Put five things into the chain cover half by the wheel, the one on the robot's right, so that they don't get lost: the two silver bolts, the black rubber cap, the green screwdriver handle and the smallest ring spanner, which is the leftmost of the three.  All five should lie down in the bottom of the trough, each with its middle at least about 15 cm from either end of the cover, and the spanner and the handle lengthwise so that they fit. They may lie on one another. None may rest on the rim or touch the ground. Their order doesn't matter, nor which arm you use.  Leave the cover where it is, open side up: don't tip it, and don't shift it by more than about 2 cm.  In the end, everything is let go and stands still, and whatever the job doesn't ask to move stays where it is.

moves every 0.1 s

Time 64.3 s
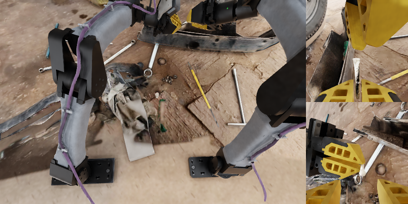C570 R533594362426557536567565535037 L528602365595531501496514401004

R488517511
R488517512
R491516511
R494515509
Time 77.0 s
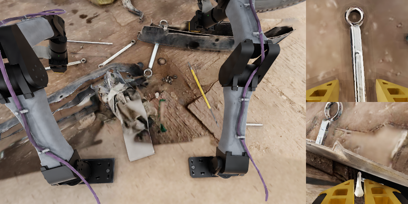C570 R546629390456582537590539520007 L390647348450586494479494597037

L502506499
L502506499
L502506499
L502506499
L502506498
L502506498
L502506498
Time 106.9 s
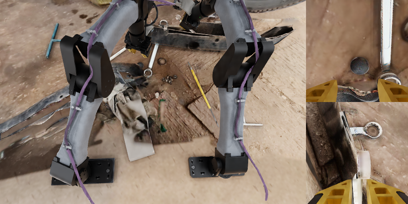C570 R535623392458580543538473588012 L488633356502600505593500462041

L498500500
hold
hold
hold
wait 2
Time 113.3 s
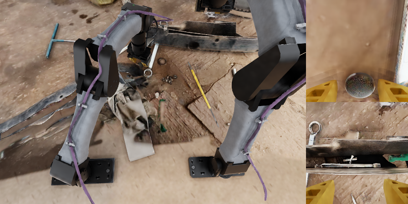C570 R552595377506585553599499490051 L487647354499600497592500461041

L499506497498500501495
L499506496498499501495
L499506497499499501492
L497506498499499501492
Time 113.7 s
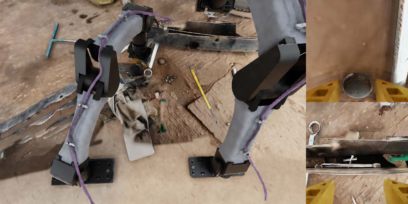C570 R552595377506585553599499490051 L488647354499600497592500460034

L497506498499499501492
L496506498498499501492
L496506498498499501495
L496506498499499501495
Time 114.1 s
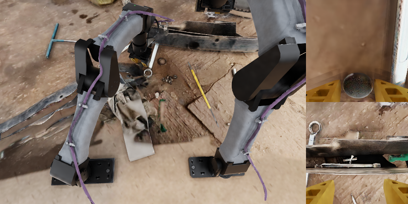C570 R552595377506585553599499490051 L488647354499600497592500460033

L496506498499499501506
L496506498
L495506498
L495506498
L495506498
L496506498
L496506498
L496506498
L496506498
L496506498
L495506498
L496506498
L496506498
L496502499
L497498501500499500500
L498494502
L499490504501499500500
L503485507504499498500
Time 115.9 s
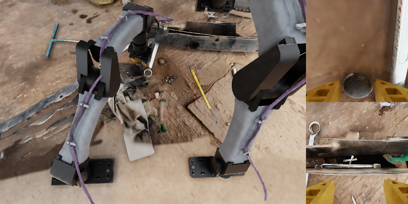C570 R552595377506585553599499490051 L488647354499600497592500460033

L507481510507500497500
L520477510510502496500
L533474511513505495500
L553474506515508493500
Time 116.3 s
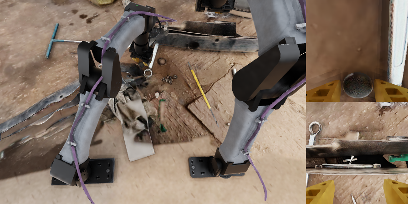C570 R552595377506585553599499490051 L491647355497600500590502457033

L569475501516511491500
L576475497515512488500
L500500500500500500500
L500500500500500500500
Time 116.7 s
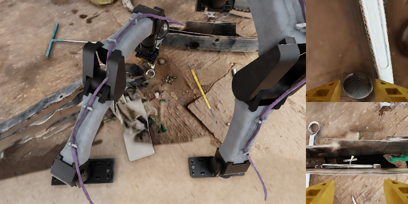C570 R552595377506585553599499490051 L495646355494600505588507453033

L489503501498498499500
L488503501497497498500
L493501501498498497500
L495500500498499497500
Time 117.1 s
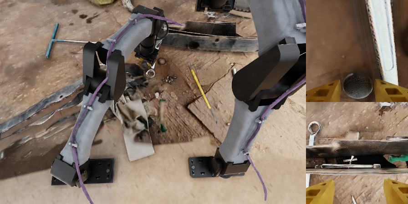C570 R552595377506585553599499490051 L494647355494600505588508453033

L495500500498499497500
L495497500498498496500
L494495499499498494500
L492491498500498492500
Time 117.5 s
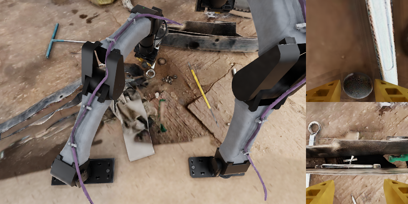C570 R552595377506585553599499490051 L494647355497600504588505454033

L491487497501498491500
L491481497502499491500
L491475497504499492500
L493467496506500493500
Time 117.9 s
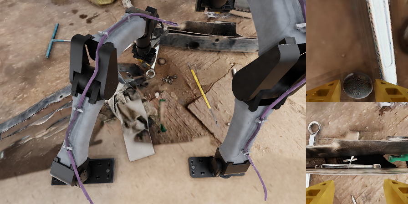C570 R552595377506585553599499490051 L493647355505600507589499454034

L495459497509501493500
L511457500510502493500
L527456504512504492500
L545457507513506491500
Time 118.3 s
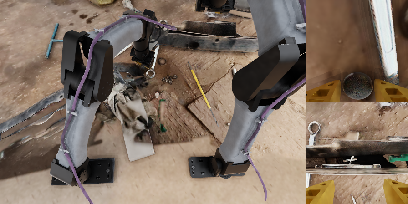C570 R552595377506585553599499490051 L493647351506600507588498452033

L559458505513508491500
L567459504513508490500
L572464504512508490500
L559477504509504491500
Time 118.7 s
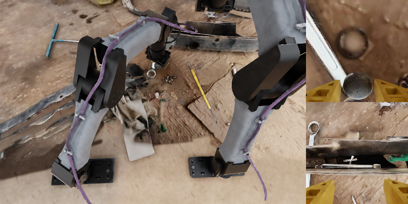C570 R552595377506585553599499490051 L512642350512598514581499442033

L543489504506501493500
L527496504503498495500
L523495506503498495500
L519490508504497495500
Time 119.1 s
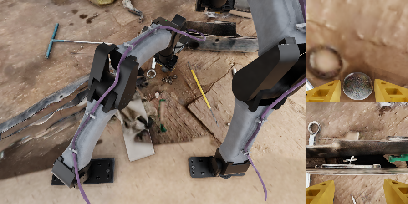C570 R552595377506585553599499490051 L519647349512598514580498440034

L517490507504498495500
L514493505504498495500
L514496504504498495500
L514496504504498495500
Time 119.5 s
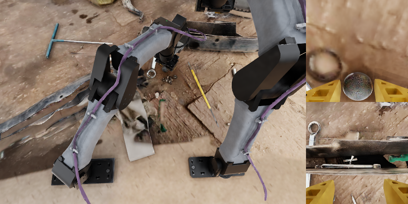C570 R552595377506585553599499490051 L519647350512598514581498441033

L514496504504499495500
L514495504504499495500
L514495504504499495500
L514495504504499495500
L514495504504499495500
L514495504504499495500
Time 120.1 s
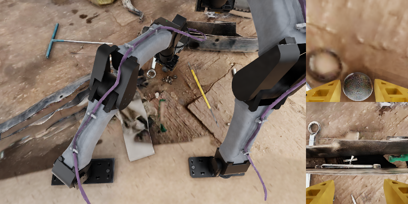C570 R552595377506585553599499490051 L519647350512598514581498441033

L514495504504500495500
L514495504504500495500
L514495504504500495500
L514495504504500495500
L514495504504500495500
L514495504504500495500
L514495504504500495516
L514495504504500495516
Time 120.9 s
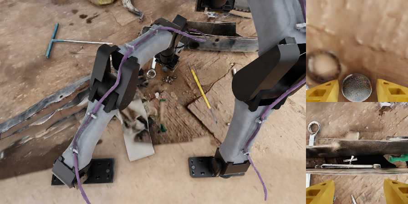C570 R552595377506585553599499490051 L520647350513598515581499441043

L512495504503500495510
L505495503502499497500
L502495502
L500495500
